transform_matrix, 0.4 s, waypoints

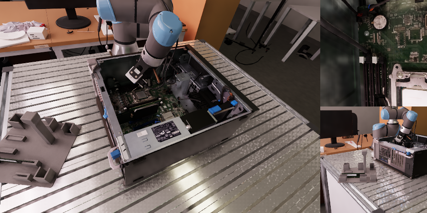R 301 -46 44, -41 -8 -91, 91 -5 -40, 0. Camera 782 -260 485, -54 39 -75, 47 88 12
matrix: 0.017 0.914 -0.405 0.301 0.996 -0.053 -0.078 -0.046 -0.093 -0.402 -0.911 0.044; gripper: 0.000

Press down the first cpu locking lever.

matrix: 0.018 0.912 -0.410 0.301 0.996 -0.054 -0.075 -0.039 -0.090 -0.407 -0.909 0.019
